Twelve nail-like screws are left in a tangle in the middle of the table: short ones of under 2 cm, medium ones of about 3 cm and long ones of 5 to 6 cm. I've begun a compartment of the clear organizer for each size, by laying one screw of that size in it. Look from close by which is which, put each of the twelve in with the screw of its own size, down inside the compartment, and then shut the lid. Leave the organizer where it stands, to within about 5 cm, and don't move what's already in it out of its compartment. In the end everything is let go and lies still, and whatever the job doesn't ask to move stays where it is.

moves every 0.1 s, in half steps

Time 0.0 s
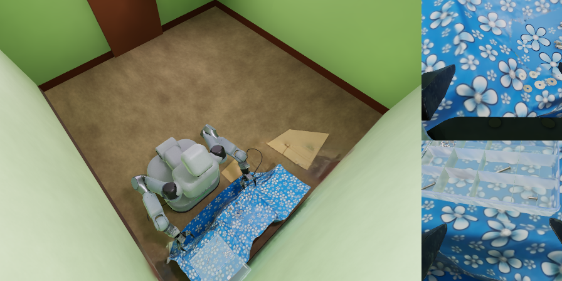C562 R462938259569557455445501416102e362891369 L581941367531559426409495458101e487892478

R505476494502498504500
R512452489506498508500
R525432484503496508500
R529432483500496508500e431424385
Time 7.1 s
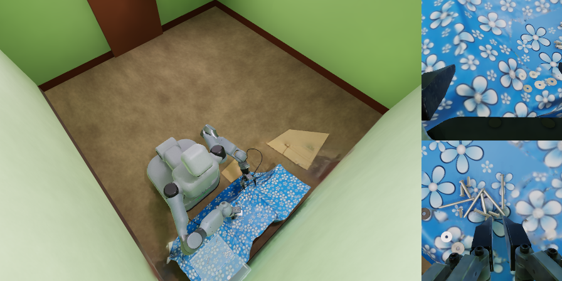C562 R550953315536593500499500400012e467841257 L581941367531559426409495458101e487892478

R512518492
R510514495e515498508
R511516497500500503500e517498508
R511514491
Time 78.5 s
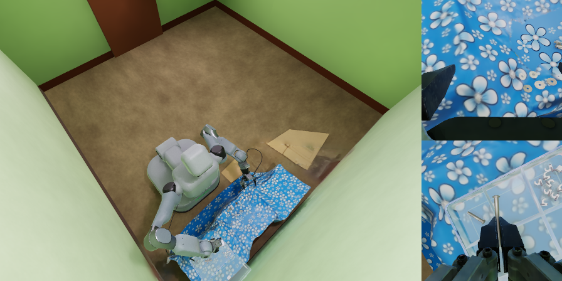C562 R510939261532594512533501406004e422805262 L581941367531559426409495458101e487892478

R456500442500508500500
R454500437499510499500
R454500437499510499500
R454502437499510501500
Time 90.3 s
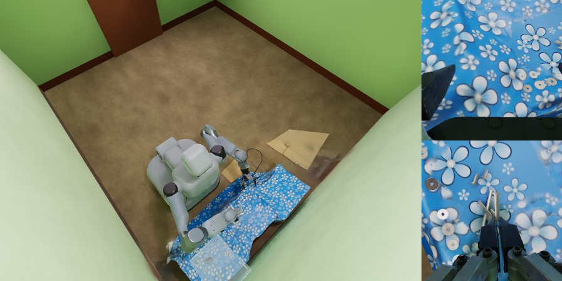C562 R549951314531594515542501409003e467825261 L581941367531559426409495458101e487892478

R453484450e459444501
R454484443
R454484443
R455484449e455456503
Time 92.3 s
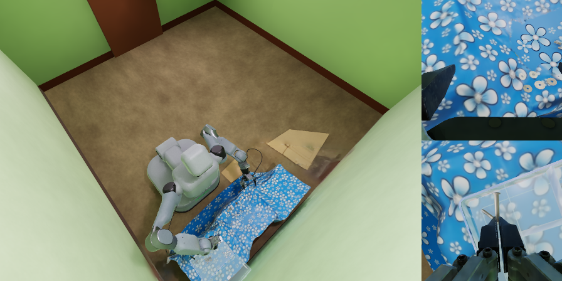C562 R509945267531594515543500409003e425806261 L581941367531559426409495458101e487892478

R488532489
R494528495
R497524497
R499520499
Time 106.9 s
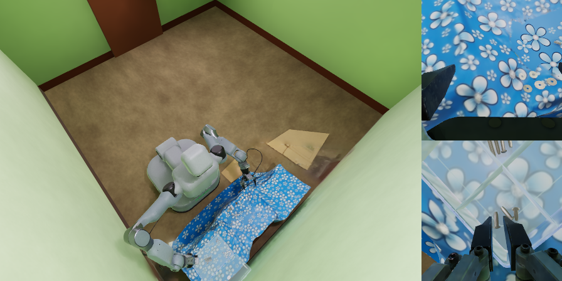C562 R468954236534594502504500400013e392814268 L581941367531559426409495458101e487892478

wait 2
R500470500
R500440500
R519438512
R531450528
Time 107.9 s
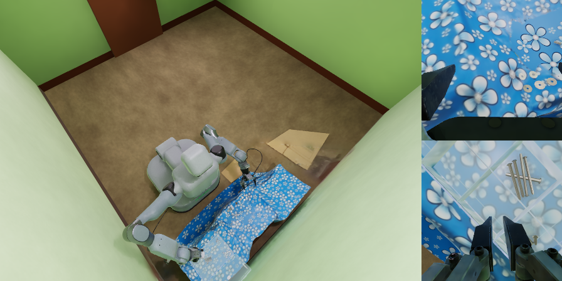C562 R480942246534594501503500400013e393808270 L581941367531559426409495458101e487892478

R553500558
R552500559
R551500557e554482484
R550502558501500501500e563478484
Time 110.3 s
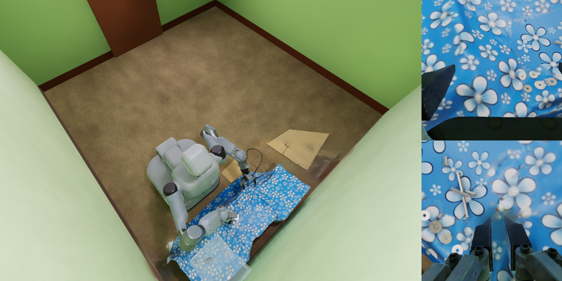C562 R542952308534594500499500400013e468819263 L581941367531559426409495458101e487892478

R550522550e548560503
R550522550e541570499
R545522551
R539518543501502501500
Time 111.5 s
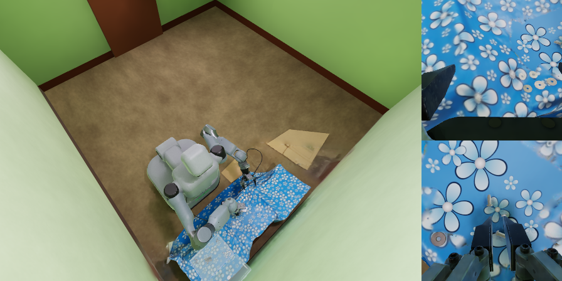C562 R558959323534594500498500400013e480845264 L581941367531559426409495458101e487892478

R509504511
R508504509e499530499
R505504510e496534496
R503504508
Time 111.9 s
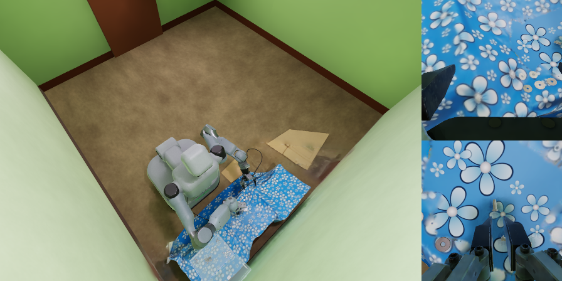C562 R560960325534594500498500400013e481849264 L581941367531559426409495458101e487892478

hold
hold
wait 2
R514520502
R528540501
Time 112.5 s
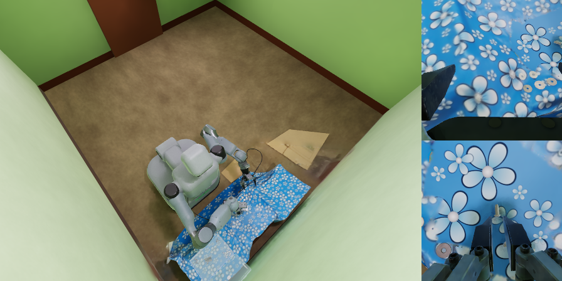C562 R562962325534594500499500400013e482851265 L581941367531559426409495458101e487892478

R517544499
R503536497
R499524499
R499518499
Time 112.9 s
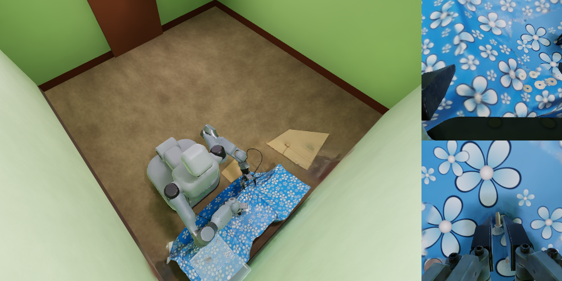C562 R564968325534594500499500400013e484855267 L581941367531559426409495458101e487892478

R500510500500502500493
R499504501500502500493
R497504500
hold
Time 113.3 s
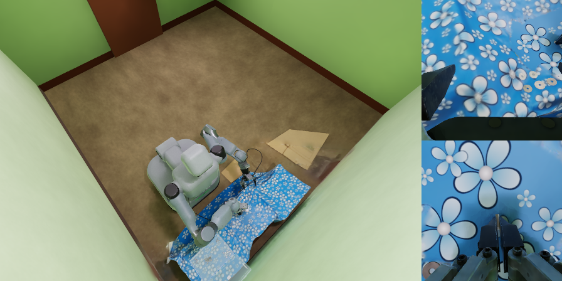C562 R564969325534594499498500400004e484855267 L581941367531559426409495458101e487892478

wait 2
R497490500
R497478500
R498454496
R498436490
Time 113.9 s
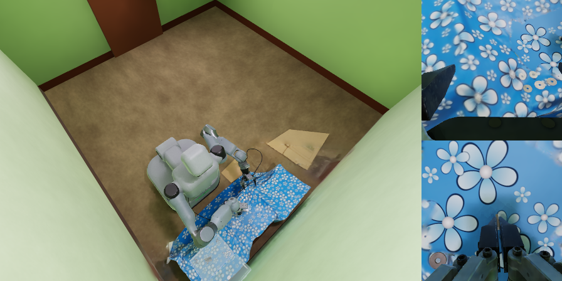C562 R563964325533594500497500400004e483852266 L581941367531559426409495458101e487892478

R495430485
R490434481
R494460486
R500484494
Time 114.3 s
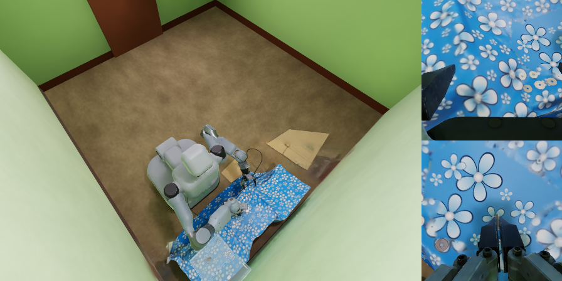C562 R561954322534594499497500400004e479845263 L581941367531559426409495458101e487892478

R499496501
hold
R501496499
hold
hold
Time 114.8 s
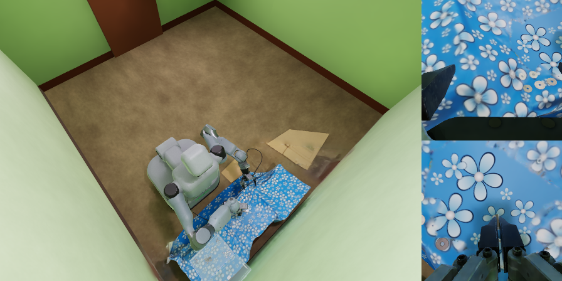C562 R561954322534594499498500400004e478845262 L581941367531559426409495458101e487892478

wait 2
R480492480
R460486461
R452484452
R451484456
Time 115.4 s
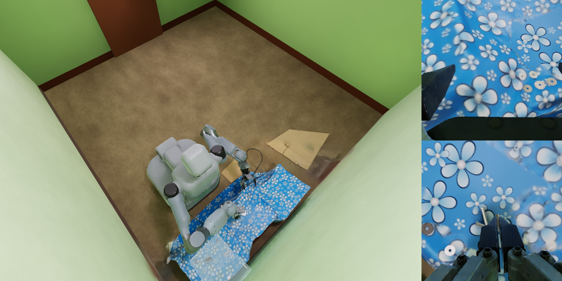C562 R554951314534594499497500400004e469841258 L581941367531559426409495458101e487892478

R449484455
R449484455e442452483
R449486455e444446490
R452484449
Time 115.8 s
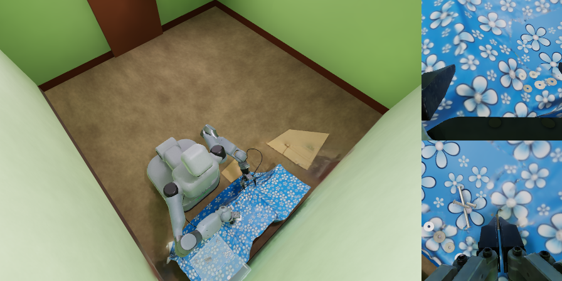C562 R544948304534594500498500400004e457833255 L581941367531559426409495458101e487892478

R449484449
R449484455e436454497
R449486455e442448502
R449484449
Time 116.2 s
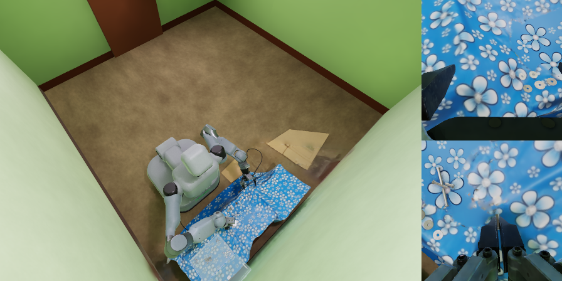C562 R534944295534594500498500400004e443826254 L581941367531559426409495458101e487892478

R449486449
R449488452e438460509
R449490452e444454514
R449490446
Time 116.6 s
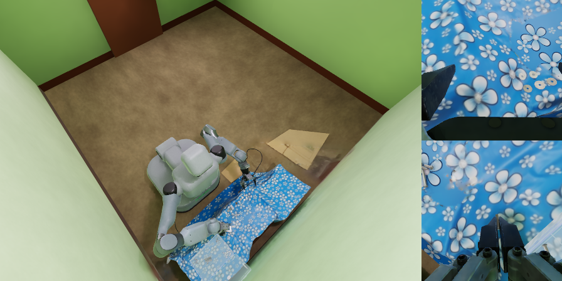C562 R524941285534594500498500400004e430819255 L581941367531559426409495458101e487892478

R449494449
R449496452e446468519
R448496451e453458522
R447496445
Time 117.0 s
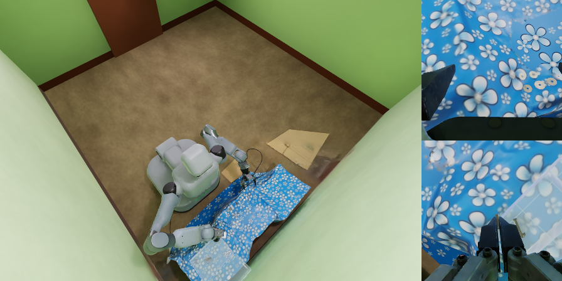C562 R514940275534594500498500400004e418814258 L581941367531559426409495458101e487892478

R447500448
R447500448e456476522
R449500446e467466525
R447500442
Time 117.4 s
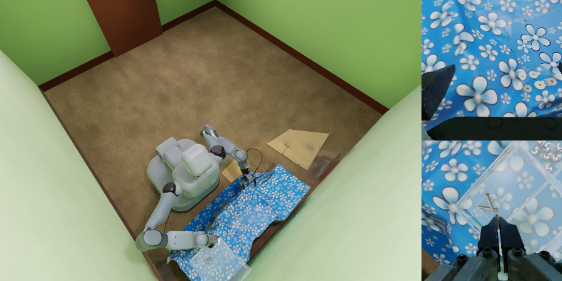C562 R505940266534594500499501400004e410811261 L581941367531559426409495458101e487892478

R447502445
R449502446e473478521
R449500446e484468524
R446500441
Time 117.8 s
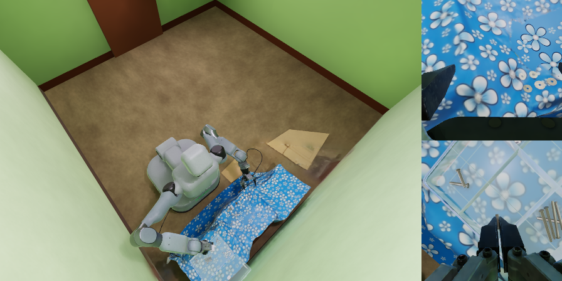C562 R494940255534594500499501400004e402808266 L581941367531559426409495458101e487892478

R447502445
R449500446e483486517
R449500446e490482518
R446500441
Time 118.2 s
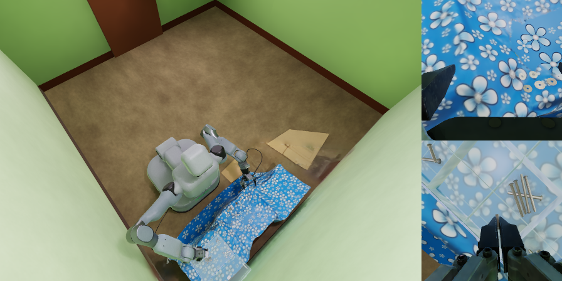C562 R484940245534594500498501400004e398806269 L581941367531559426409495458101e487892478

R447504442
R449506443
R468504466
R477520477
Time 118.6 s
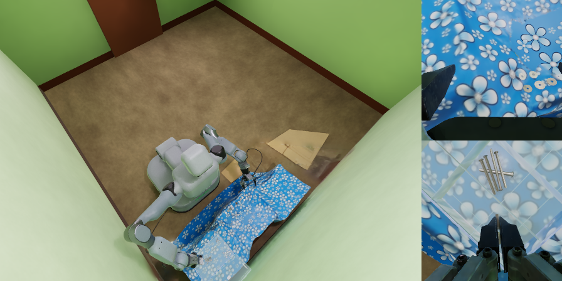C562 R476941236534594499498500400004e395807270 L581941367531559426409495458101e487892478

R481532483
R475536483
R487532491
R494528497
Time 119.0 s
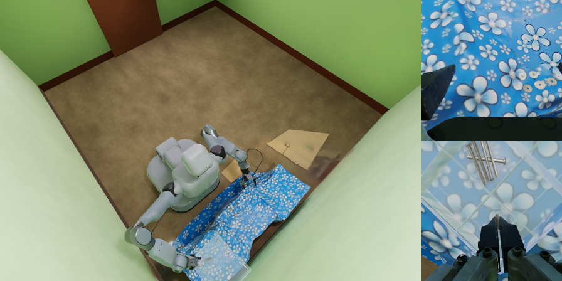C562 R473947234534594499497500400004e395810268 L581941367531559426409495458101e487892478

R497524500
R499520499
R499518499
R499516501
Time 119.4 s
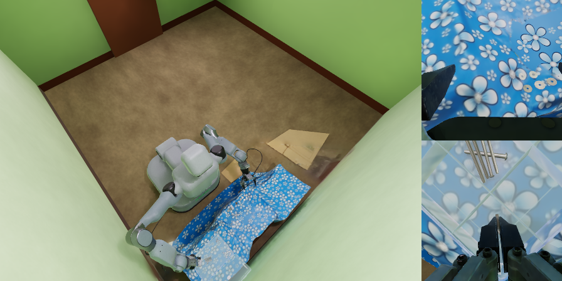C562 R473951233534594499497500400004e396812266 L581941367531559426409495458101e487892478

R497514500
R497514500
R499512499
R500508500
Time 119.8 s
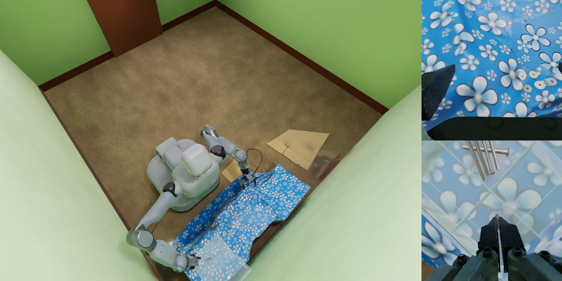C562 R473953234534594499497500400004e397813266 L581941367531559426409495458101e487892478

hold
hold
hold
R499502499500498500509
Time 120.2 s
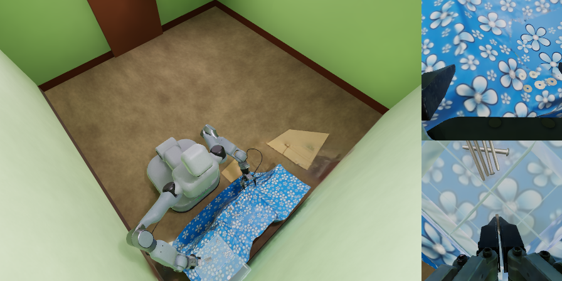C562 R473953234534594499498500400004e397814265 L581941367531559426409495458101e487892478

R499502499500498500509
R499500501500500500507
hold
hold
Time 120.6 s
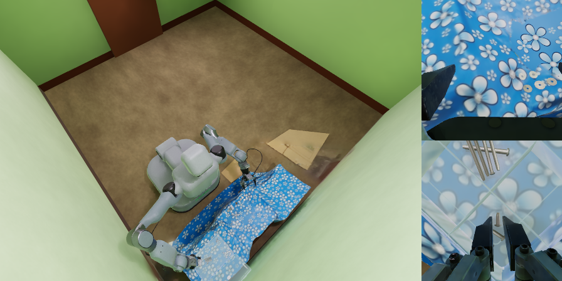C562 R473953234534594499498500400012e396813266 L581941367531559426409495458101e487892478

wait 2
R500472500
R500444500
R516438512
R529450528499498499500
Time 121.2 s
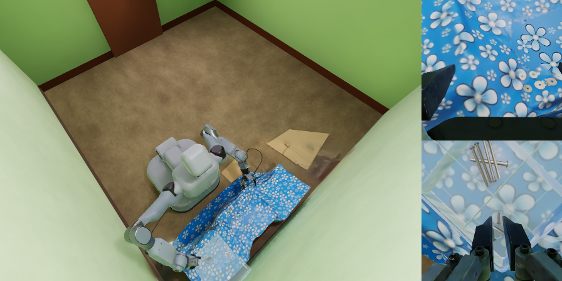C562 R474944235534594499498500400012e395809269 L581941367531559426409495458101e487892478

R538472547
R544486553500496500500
R546496560501494499500
R546500560500494500500
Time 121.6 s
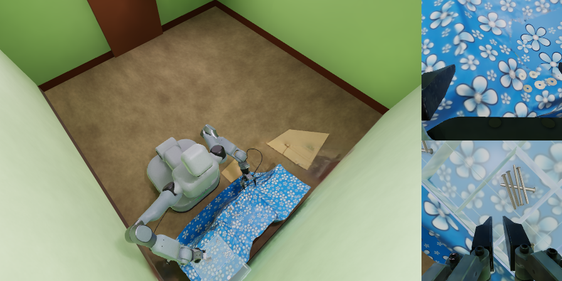C562 R483941245534594500500500400012e397806269 L581941367531559426409495458101e487892478

R545502561
R546500563503494500500
R545502561503494500500
R544502558e550484489
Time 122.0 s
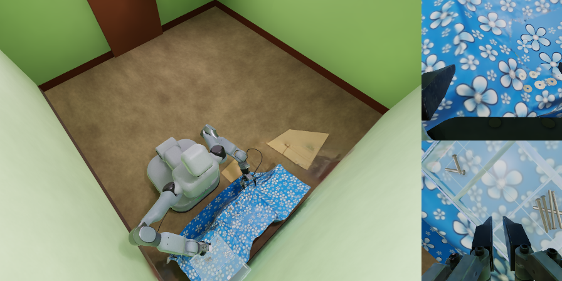C562 R492941256534594501502500400012e403806267 L581941367531559426409495458101e487892478

R545502561500494500500e556482491
R543502560500492500500
R545502561
R545500561
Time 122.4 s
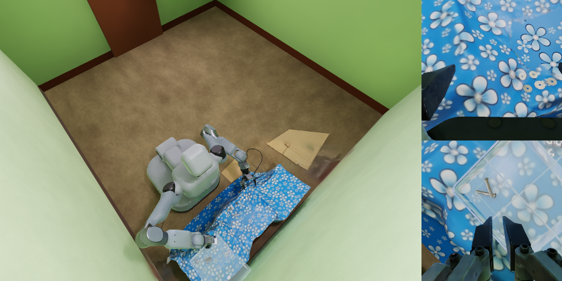C562 R501941267534594501504500400012e414803265 L581941367531559426409495458101e487892478

R545500561501494501500
R545502561501494501500e565490493
R546504560500494500500e566494495
R543506560500494500500
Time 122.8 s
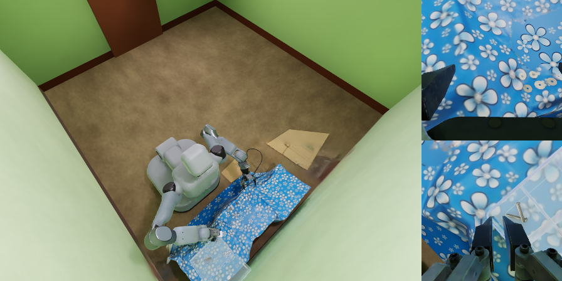C562 R510941279534594502507500400012e426803263 L581941367531559426409495458101e487892478

R543510560
R543512560501494499500
R543516560501494499500
R544518558
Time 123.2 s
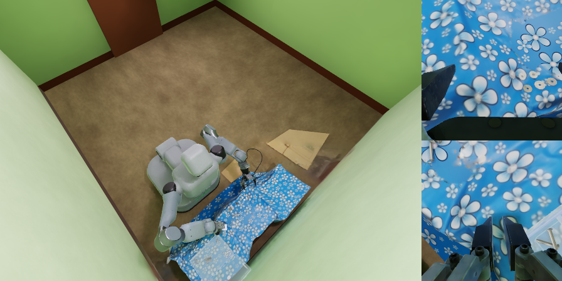C562 R519944290534594503509500400012e439805262 L581941367531559426409495458101e487892478

R543522557500496500500
R544524556500494500500
R543526554
R543528551500496500500
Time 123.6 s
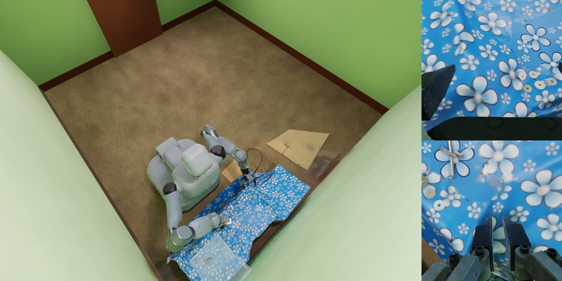C562 R527949300533594504512500401012e453809262 L581941367531559426409495458101e487892478

R541532553e559548494
R541532553503496500500e553556491
R537530552
R532526539500496500500
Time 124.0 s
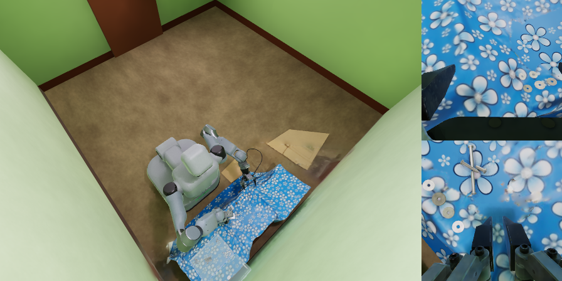C562 R534955310533594505515500401012e464818262 L581941367531559426409495458101e487892478

R527520532
R515512519e502542486
R514510515e493548481
R515512519
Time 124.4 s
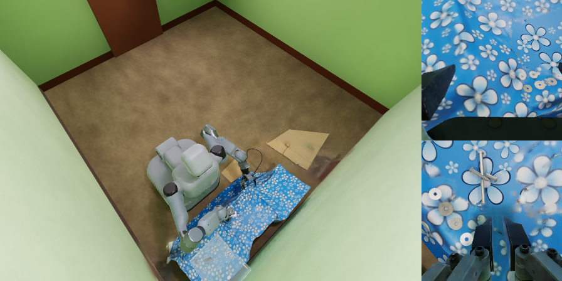C562 R538958314533594505515500401012e467825261 L581941367531559426409495458101e487892478

R515510519
R511508515
R511506512e497534489
R511506512e492538485
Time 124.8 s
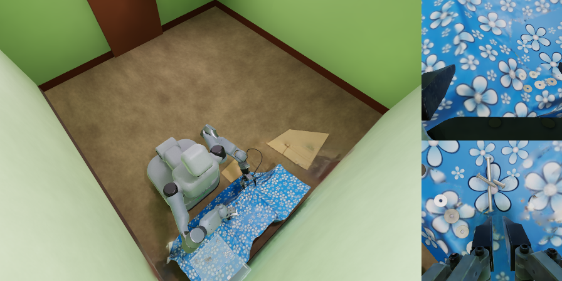C562 R540959316533594505516500401012e469829260 L581941367531559426409495458101e487892478

R511506512
R509506511
R506506508
R505502507e495516493
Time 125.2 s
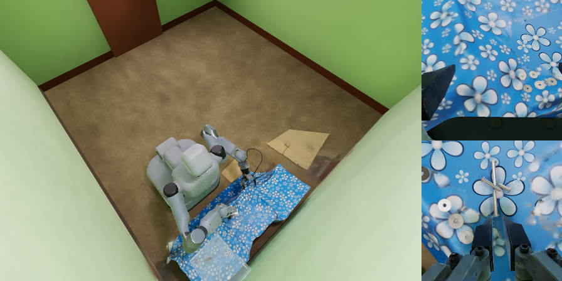C562 R541960318533594505516500401012e470832260 L581941367531559426409495458101e487892478

R503500503e493514493
hold
hold
hold
R519520503501494499500
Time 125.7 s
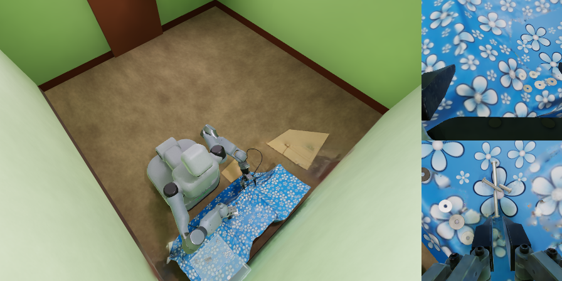C562 R542961318534594506517500401012e470834259 L581941367531559426409495458101e487892478

R533540505501490499500
R518544500
R504536498
R499526499e495536493
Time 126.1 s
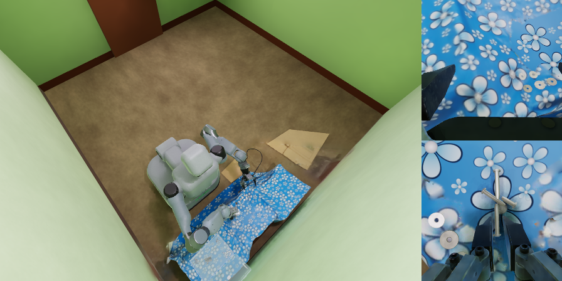C562 R545968319534594507520500402012e473840260 L581941367531559426409495458101e487892478

R497518500e491534492
R499508501501502501493
R499504501499500501493
R499504499
